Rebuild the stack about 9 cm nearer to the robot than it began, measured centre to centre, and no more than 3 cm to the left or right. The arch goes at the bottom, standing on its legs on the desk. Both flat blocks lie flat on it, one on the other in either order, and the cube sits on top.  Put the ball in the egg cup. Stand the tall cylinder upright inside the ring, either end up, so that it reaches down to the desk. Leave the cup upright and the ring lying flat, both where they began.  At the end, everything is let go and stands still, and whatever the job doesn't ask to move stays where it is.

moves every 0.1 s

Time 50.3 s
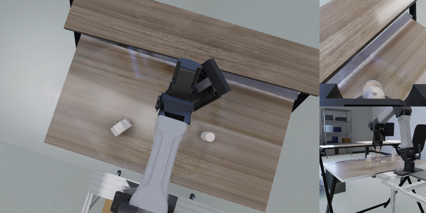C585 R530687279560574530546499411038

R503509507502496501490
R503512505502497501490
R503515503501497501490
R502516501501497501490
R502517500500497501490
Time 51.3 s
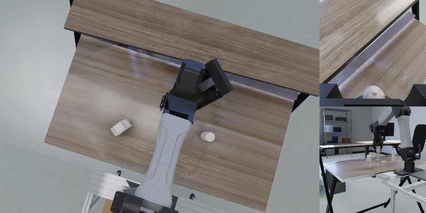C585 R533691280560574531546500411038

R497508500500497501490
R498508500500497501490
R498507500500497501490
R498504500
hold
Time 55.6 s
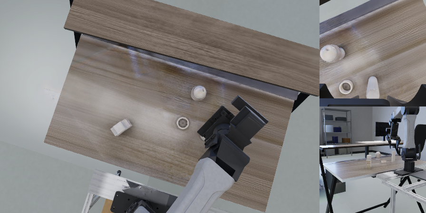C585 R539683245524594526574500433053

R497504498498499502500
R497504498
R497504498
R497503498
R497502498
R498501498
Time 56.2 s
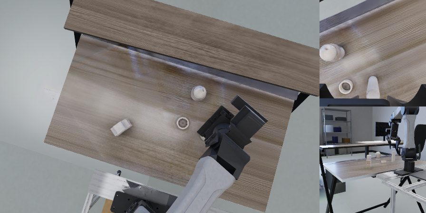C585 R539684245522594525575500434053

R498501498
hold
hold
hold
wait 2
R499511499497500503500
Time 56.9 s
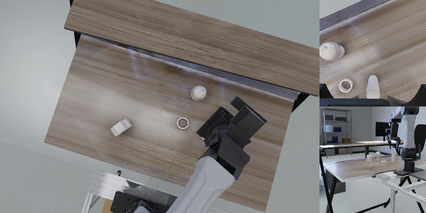C585 R539684244521595524575500434053

R498522498494500505500
R498533498491500508500
R498537498490500509500
R499524499493500506500
R501509501497500502500
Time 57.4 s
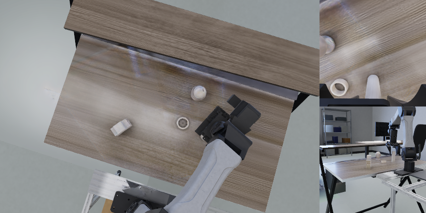C585 R537697243510599512575500434053

R502497502501500499493
R503494504502500498493
R503494504502500498493
R503494504
R504494504502500498494
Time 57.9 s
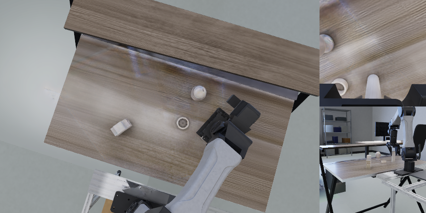C585 R537697243510599511575500434041

R504495503
R504495503502500498495
R503495504
R503495504502500498462
R503495504502500498465
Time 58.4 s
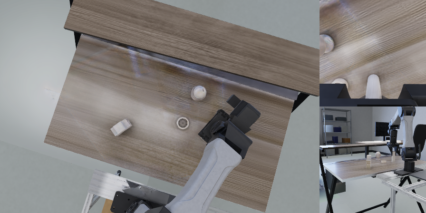C585 R537697243510599512575500434026

R504496503502500498474
R503496503501500498474
R504486504504500496474
R505476505508500493490
R498466509512498490490
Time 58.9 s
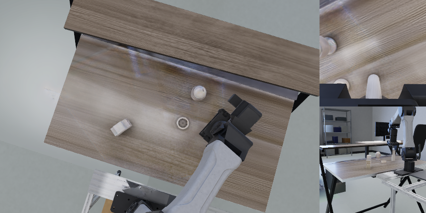C585 R538693244513598515575500434026

R490460514515494487490
R476471516515490489490
R462487517512487492490
R465503511506489496490
R465507510505489497490
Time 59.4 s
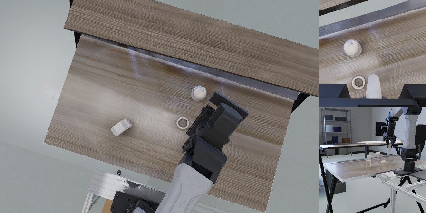C585 R529680249524591534582500443026

R468506511506490497490
R468503510506490496490
R477510507504494498490
R488519504502497499490
R494526500
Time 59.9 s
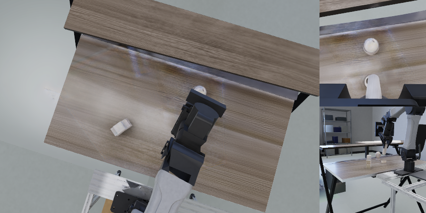C585 R519681253522588543589500454026

R494526498
R494522500499500501490
R495519501
R496519501
R495520499498500501490
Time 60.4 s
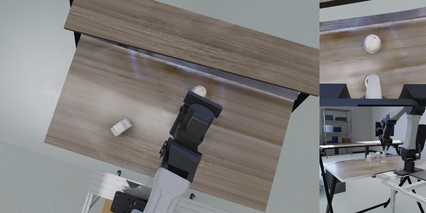C585 R519686252522587543589500455026

R494521498497500502490
R494519498497500502490
R495518498498501502490
R495518497497501502490
R495517497497501502490
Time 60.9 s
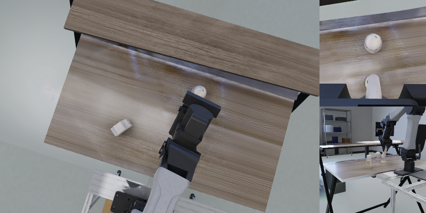C585 R518687253522587544590500456026

R495516497497501502490
R496516497497501502490
R496514497497501502490
R498510498
R499506500
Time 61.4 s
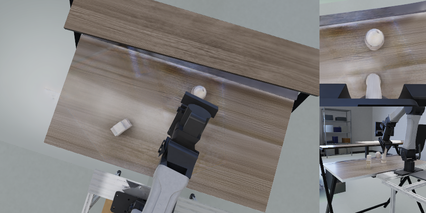C585 R517690252520589542590500455026

R500503500
hold
hold
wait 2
R500504498499500500490
R499507496498501501490
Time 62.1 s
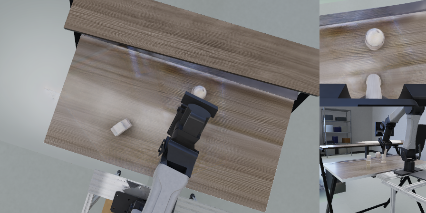C585 R517691252520589541589501455026

R498509495497501501490
R498509496497501501490
R499506497
R499506497498500501490
R500506497498500501490
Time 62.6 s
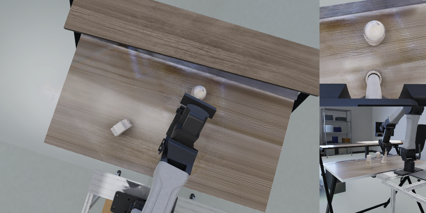C585 R516694250519590538589500454026

R501506497498501501490
R501504497
R501502498
hold
R502499499
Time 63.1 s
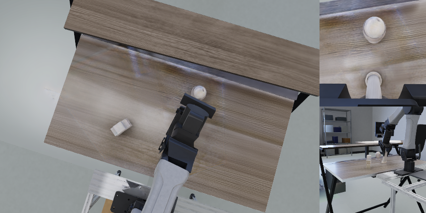C585 R516696250518591536589500454026

R502499499
R502499499
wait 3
R499502498496500502490
R498505497492500504490
R499505498488500506490
R500502499485500508490
R501502501486500507490
R501501502489500506490
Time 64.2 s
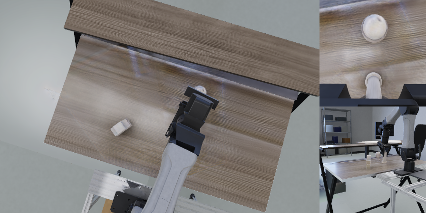C585 R516697251513596525589500454026

R502501503491500505490
R501501502494500504490
R502500503495500503490
R503498505496500503490
R504497507495500503490
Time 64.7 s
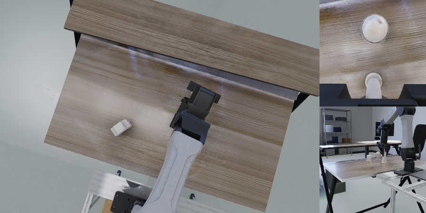C585 R517697252510598519589500454026

R504497507496500503490
R503497505
R502496503
R502497503
R502497503
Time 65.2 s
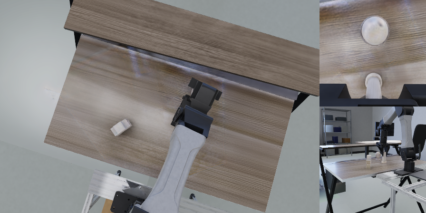C585 R517697253508599515589500454026

R502496503
R502496503
R500497501
R499498500
R498499498
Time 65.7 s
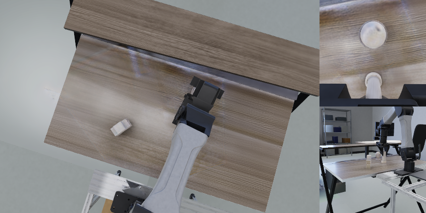C585 R518696254508598515589500454026

R498499498
hold
hold
hold
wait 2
R500499501501500500520
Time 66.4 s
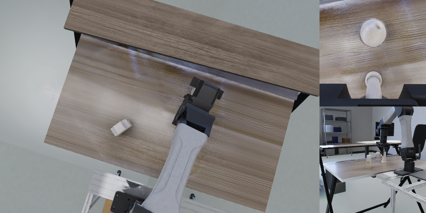C585 R518696254508599515589500454026

R500499501501500500520
R500499501501500500520
hold
R501489501504500498500
R501479501507501496500
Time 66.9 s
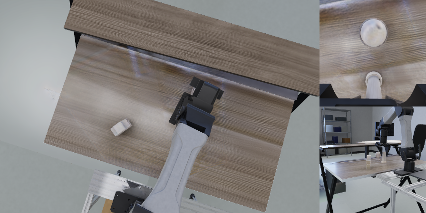C585 R518696254507599515589500454046

R502460503514501493500
R502444503519500490500
R501435501522500488527
R500436498522500489527
R499459497514500492517
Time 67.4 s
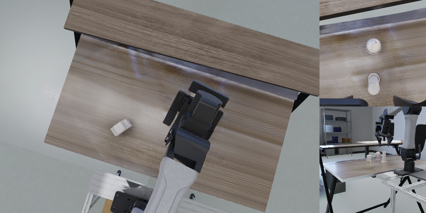C585 R519675255519590539589501454075

R499480498507501496500
R500496499
hold
hold
hold
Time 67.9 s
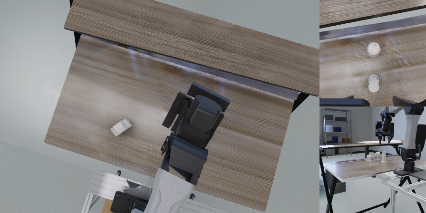C585 R518672255521588542589501454074

hold
hold
hold
hold
hold
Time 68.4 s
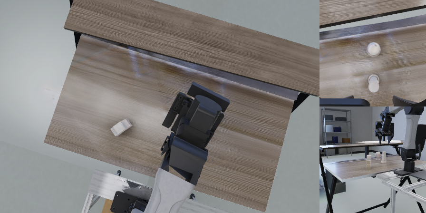C585 R518672255521588542589501454074

hold
hold
hold
hold
hold
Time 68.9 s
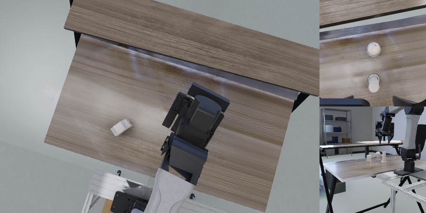C585 R518672255521588542589501454074

done
